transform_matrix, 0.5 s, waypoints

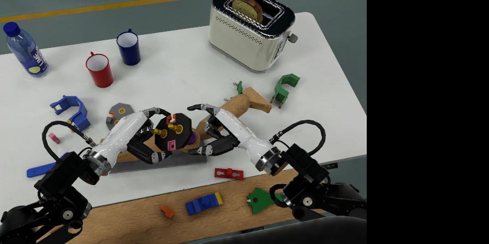R 383 -36 261, 11 99 10, 99 -12 12, 86, tips -59 106 179, -55 206 187, -64 126 142, -82 132 131, -102 138 120. L 392 14 246, -11 -92 -37, 98 -17 11, 80, tips 18 105 182, 16 216 187, 28 136 142, 50 141 136, 71 145 129. Camera 98 30 867, 46 -8 -89, -17 -99 0
right matrix: -0.130 0.986 0.107 0.383 -0.084 -0.118 0.989 -0.036 0.988 0.120 0.098 0.261; gripper: 0.086; thumb: -0.059 0.106 0.179; index: -0.055 0.206 0.187; middle: -0.064 0.126 0.142; ring: -0.082 0.132 0.131; little: -0.102 0.138 0.120
left matrix: 0.162 0.980 -0.114 0.392 0.349 -0.165 -0.922 0.014 -0.923 0.110 -0.369 0.246; gripper: 0.080; thumb: 0.018 0.105 0.182; index: 0.016 0.216 0.187; middle: 0.028 0.136 0.142; ring: 0.050 0.141 0.136; little: 0.071 0.145 0.129

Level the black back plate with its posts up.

right matrix: -0.129 0.987 0.098 0.386 -0.085 -0.110 0.990 -0.020 0.988 0.119 0.098 0.263; gripper: 0.090; index: -0.056 0.206 0.188
left gripper: 0.037; thumb: 0.018 0.104 0.182; index: 0.017 0.215 0.187
